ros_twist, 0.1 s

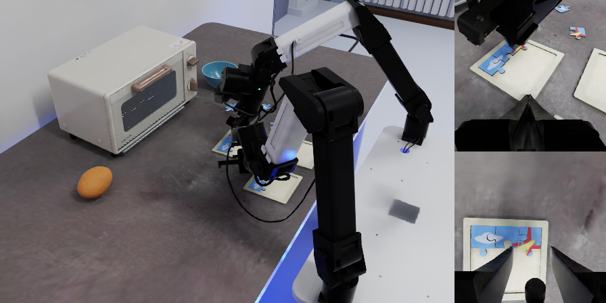R 410 -48 28, 32 -6 -95, 10 -99 10, 45. L 334 34 15, 50 -65 -57, -80 -61 0, 0. Camera -95 876 758, 40 -69 -61, -86 -51 0

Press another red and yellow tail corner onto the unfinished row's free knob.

right_twist: {linear: {x: -0.003, y: -0.001, z: 0.002}, angular: {x: 0.00, y: 0.00, z: 0.00}}
right_gripper: {position: 0.046}
left_twist: {linear: {x: 0.000, y: 0.000, z: 0.000}, angular: {x: 0.00, y: 0.00, z: 0.00}}
left_gripper: {position: 0.000}
